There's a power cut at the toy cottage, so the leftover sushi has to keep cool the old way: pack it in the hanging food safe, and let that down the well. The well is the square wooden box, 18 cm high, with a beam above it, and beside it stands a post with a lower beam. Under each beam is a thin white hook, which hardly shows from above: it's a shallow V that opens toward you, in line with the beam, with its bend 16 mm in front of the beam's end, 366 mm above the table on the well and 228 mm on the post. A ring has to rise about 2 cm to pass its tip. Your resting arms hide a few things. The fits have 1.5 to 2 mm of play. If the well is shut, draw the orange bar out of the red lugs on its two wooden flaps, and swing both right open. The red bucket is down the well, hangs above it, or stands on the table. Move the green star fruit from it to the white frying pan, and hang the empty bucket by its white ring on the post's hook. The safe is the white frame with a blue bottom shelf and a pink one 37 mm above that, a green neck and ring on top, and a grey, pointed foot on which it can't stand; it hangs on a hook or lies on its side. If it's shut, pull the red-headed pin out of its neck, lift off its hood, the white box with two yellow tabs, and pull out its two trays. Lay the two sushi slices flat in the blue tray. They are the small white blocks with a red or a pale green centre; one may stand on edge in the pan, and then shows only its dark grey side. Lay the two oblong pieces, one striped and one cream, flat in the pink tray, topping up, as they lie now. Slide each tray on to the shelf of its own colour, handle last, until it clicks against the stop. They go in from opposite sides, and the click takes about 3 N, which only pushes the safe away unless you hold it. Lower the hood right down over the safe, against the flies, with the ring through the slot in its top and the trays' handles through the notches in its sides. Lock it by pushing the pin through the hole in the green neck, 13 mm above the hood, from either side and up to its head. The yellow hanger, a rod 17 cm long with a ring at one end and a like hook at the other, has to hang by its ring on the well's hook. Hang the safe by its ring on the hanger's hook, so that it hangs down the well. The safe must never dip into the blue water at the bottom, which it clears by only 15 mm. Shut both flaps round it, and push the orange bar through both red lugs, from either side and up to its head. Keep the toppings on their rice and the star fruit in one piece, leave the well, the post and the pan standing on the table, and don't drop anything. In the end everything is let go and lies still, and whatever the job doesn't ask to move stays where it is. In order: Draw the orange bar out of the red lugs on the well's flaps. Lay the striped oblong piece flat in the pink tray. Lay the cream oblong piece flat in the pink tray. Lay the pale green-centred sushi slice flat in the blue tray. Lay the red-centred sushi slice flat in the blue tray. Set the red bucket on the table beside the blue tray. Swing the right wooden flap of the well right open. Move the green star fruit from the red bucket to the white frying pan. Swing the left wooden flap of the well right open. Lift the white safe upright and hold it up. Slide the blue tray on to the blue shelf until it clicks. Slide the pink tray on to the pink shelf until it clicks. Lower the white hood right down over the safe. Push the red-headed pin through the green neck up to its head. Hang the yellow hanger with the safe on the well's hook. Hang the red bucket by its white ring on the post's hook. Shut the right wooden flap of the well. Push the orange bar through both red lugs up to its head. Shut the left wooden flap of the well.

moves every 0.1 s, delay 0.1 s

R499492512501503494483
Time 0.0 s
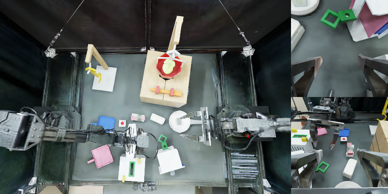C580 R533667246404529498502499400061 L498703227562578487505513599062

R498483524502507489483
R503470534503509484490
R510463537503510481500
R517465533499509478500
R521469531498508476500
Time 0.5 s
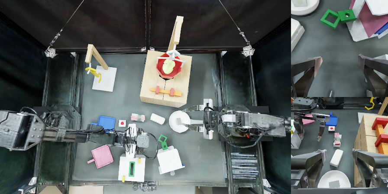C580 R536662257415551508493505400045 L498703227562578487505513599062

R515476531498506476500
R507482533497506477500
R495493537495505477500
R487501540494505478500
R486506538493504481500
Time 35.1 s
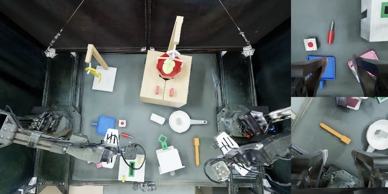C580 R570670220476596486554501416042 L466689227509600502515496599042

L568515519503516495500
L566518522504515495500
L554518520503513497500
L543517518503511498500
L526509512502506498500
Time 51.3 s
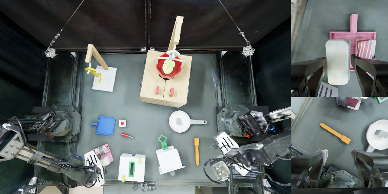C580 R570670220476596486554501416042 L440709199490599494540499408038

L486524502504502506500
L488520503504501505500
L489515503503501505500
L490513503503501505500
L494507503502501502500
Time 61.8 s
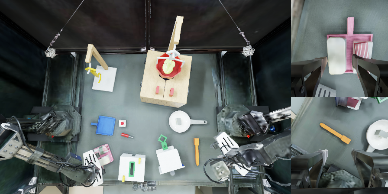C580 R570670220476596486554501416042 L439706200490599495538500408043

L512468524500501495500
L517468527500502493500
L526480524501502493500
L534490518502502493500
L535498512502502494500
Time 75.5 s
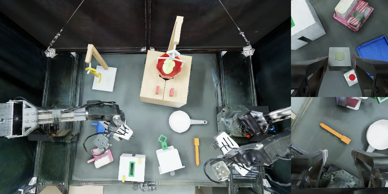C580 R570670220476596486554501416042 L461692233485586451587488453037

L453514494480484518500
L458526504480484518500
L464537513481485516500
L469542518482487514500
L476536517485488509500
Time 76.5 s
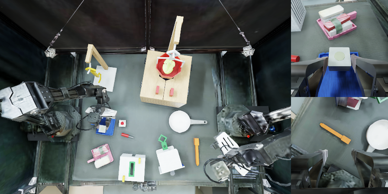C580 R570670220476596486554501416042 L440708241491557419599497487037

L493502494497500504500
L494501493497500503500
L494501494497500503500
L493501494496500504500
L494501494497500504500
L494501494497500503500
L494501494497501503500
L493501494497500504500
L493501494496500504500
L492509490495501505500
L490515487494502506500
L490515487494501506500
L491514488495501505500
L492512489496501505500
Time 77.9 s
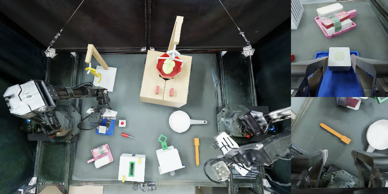C580 R570670220476596486554501416042 L439712240489555417599499487037

L492510489496501505500
L492507490496501504500
L492503491496502503500
L494502494498501502500
L496501497
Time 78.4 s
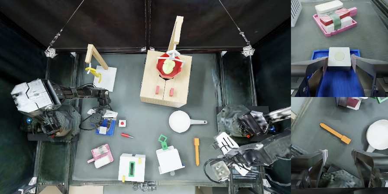C580 R570670220476596486554501416042 L439715239489554416599500487037

L497501499500500501500
L499500502
L500500502500500500500
hold
L498500499
L498501499
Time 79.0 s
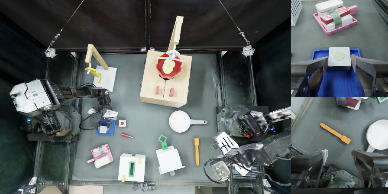C580 R570670220476596486554501416042 L439715240489555417599499486037

L497500498
L497500499
L497500498
L497500498
L497500497
L497500497
L497500497
L497500497
L497500498
L497500498
L498501497499500502514
L497501497499500502511
L498501497499500502507
L497501498
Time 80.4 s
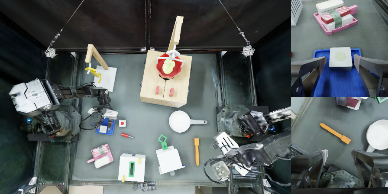C580 R570670220476596486554501416042 L439715240489555417599499487047

L498501497
L498501497
L498501497
L498501497
L499496505500500501500
L501491513
L506485516503500500500
L508481514505501501500
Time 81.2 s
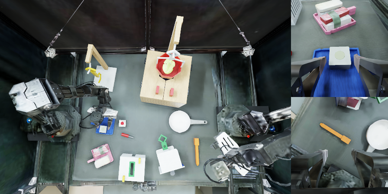C580 R570670220476596486554501416042 L439713242488555417599501486047

L508481507508503501500
L508481501509504502500
L509483492511504502500
L508484485512503502500
L509483480514503500500
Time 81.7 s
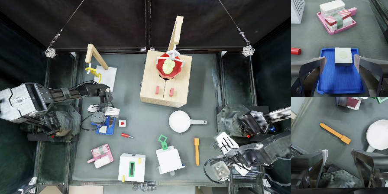C580 R570670220476596486554501416042 L442706244484564425599508486047

L511482479516502498500
L512483479517501497500
L512483480519499496500
L517489494520497493500
L521494506522497490500
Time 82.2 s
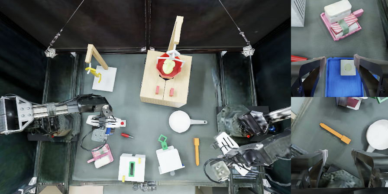C580 R570670220476596486554501416042 L445700236483579441599513489047

L524504526521496490500
L526511539520495491500
L523511539517496491500
L520508535514497492500
L513504520508499495500
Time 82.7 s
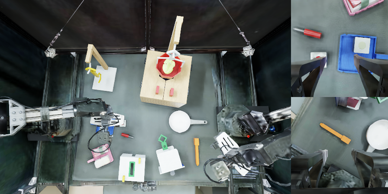C580 R570670220476596486554501416042 L454703247496595469600503497047

L508501509504500497500
L506499504
L505498502
L505498502
L505498502
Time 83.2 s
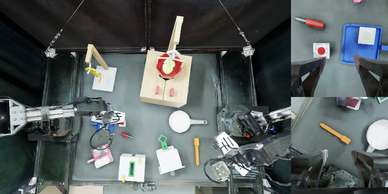C580 R570670220476596486554501416042 L455704250498597474600501498047

L505498501
L505499501
L505499502
L505499502
L505499501
L505498501
L505499502
L519503499
L532508497500501497500
L528505497500502497500
L523510495500502497500
L520514494500503497500
L516512495500503497500
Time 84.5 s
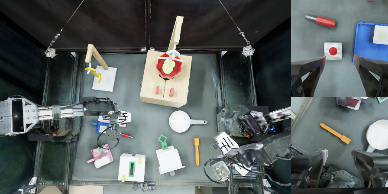C580 R570670220476596486554501416042 L462708250499596474600501497048

L510511494500502498500
L504512494
L503512493
L501511494
L501510494
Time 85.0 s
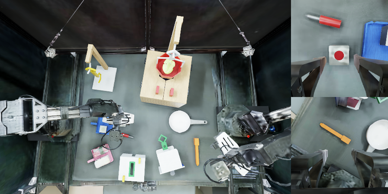C580 R570670220476596486554501416042 L465713249500597474600499496048

L500509495
L500509495
L500507495
L500504495
L501501496
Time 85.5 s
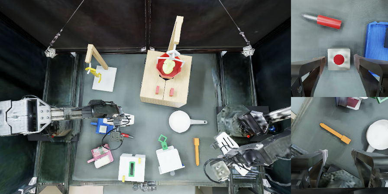C580 R570670220476596486554501416042 L465717248500596474600499496048

L501501499500500501500
L501500501
L502500502
L504499501
L504499501
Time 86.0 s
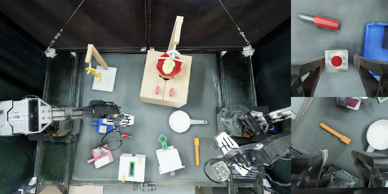C580 R570670220476596486554501416042 L464718248498596473600501496048

L505498501
L505498501
L504498501
L505498501
L504499501
L503500501
L502499500
hold
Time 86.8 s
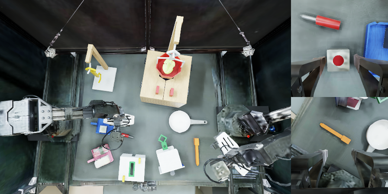C580 R570670220476596486554501416042 L465717248498596474600501496048

hold
L501500500501500499495
L501500500501500499495
L501499500500499500494
L500499500500499500494
L500499500500500500494
L501499499500500499494
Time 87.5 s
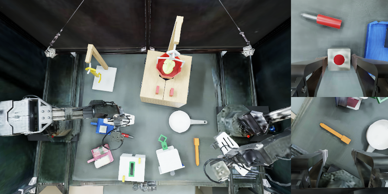C580 R570670220476596486554501416042 L465717248499597474600500496039

L501499499500500500494
L500500500500500500495
L500500500500500500495
L501499500500500499507
hold
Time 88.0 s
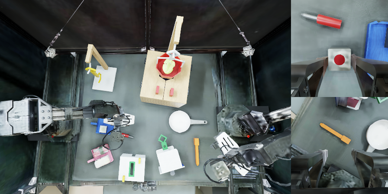C580 R570670220476596486554501416042 L465717248499597474600500496037

hold
hold
L501485498
L502470497500501498500
L492468501500502498500
L479476505500504499500
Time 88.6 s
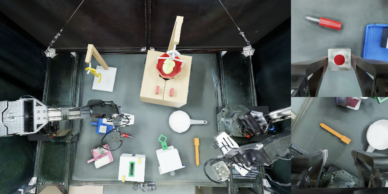C580 R570670220476596486554501416042 L465712248500597474600499496037

L469488506500504501500
L467495507500503501500
L467502506500503501500
L469505505500503501500
L478505503
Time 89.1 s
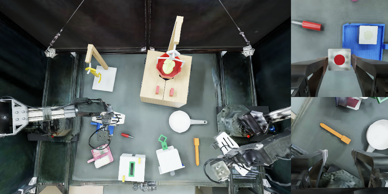C580 R570670220476596486554501416042 L455707250499597474600499491037

L481505503500501501500
L481505502500502501500
L482505502
L486504502
L487505502
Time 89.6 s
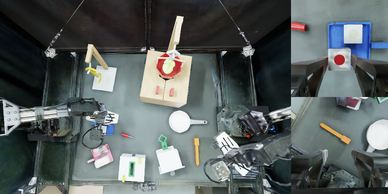C580 R570670220476596486554501416042 L446708251498597474599498488037

L488504501500501501500
L488504501
L488504501501501501500
L488504501
L490504501
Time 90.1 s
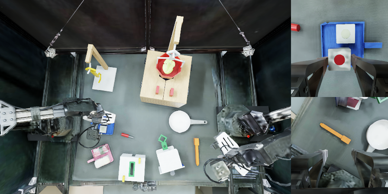C580 R570670220476596486554501416042 L443709251498597475599498487037

L492504501
L494503501
L496503501
L496503500
L496503500
L496503500
L496503500
L496503500
L496503500
L495503500
L495503499
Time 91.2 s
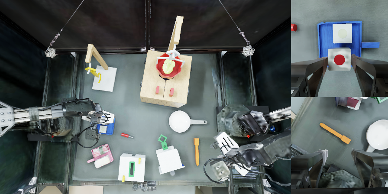C580 R570670220476596486554501416042 L441709251498597475599498487037

L497502500
L497502500
L497502500
L498502500
L497502500
L498502500
L498502500
L497502500
L497502500
L498502500
L498502500
L499501500
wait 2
L498501500
L497509500499500502500
L495514500498499503500
L495516501498498503500
L497512500
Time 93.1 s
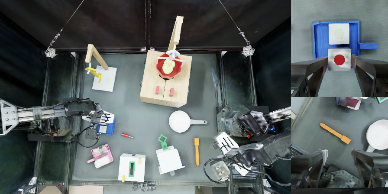C580 R570670220476596486554501416042 L440713251496596474599501487037

L497510499
L498510499
L498510499
L499508500
L498505499
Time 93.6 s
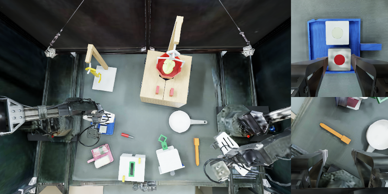C580 R570670220476596486554501416042 L439717251495596473599501487037

L499504499
L500502500501500499500
L503499502502500498500
L502499502
hold
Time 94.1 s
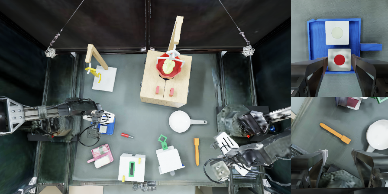C580 R570670220476596486554501416042 L439717252496596474599500488038

hold
hold
hold
hold
hold
hold
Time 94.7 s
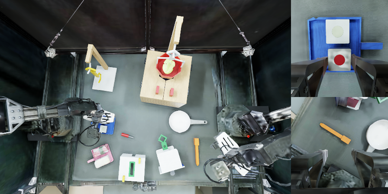C580 R570670220476596486554501416042 L440717252497597475599500488037

hold
L501500499500501500514
L501500500500501500511
L500500499500500500506
hold
hold
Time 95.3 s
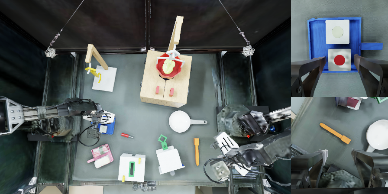C580 R570670220476596486554501416042 L440717252497597475599500488048

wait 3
L501490503
L503480507500499499500
L508464511
L511454514500497498500
L515442514498494497500
L517434513497492496500
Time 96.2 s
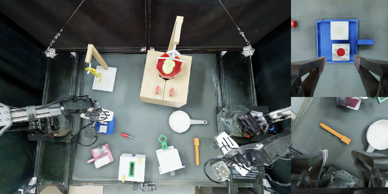C580 R570670220476596486554501416042 L441707253497597475599500488048

L513430511497491496500
L509428510497492496500
L502427508497493496500
L496428507498493496500
L489428505499493496500
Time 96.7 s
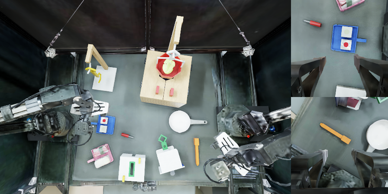C580 R570670220476596486554501416042 L444675257505595470600495501048

L484430504499493497500
L480432501499492497500
L477433499499491496500
L492440502498485493500
L507446506495480491500
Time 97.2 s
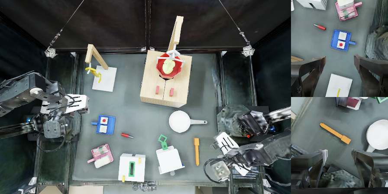C580 R570670220476596486554501416042 L435646257513595470599491514048

L529464514493477489500
L544478519491476488500
L554490524490475488500
L557492526489475487500
L555493530489475487500
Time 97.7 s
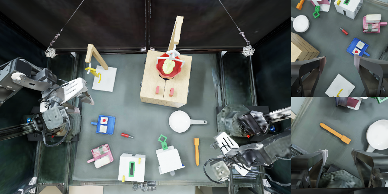C580 R570670220476596486554501416042 L449635263538587469585481549048

L553493533489475487500
L550491536488475487500
L548491539488475488500
L549489544488475488500
L550487547488475487500
